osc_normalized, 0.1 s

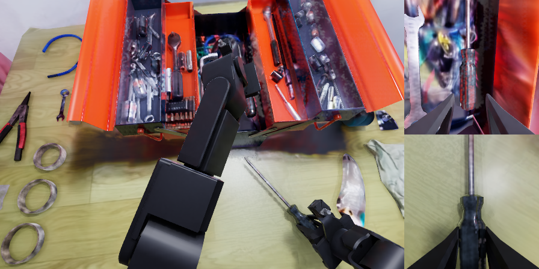R 279 -164 27, 36 28 -89, 63 -78 1, 33. L 602 -17 126, 38 -43 -82, 6 -88 48, 40. Camera 289 93 556, 40 0 -92, 1 -100 0

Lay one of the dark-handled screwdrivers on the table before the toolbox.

[0.001, 0.000, 0.002, 0.000, 0.000, 0.000, 0.61, 0.002, 0.003, -0.001, 0.000, 0.000, 0.000, 0.20]
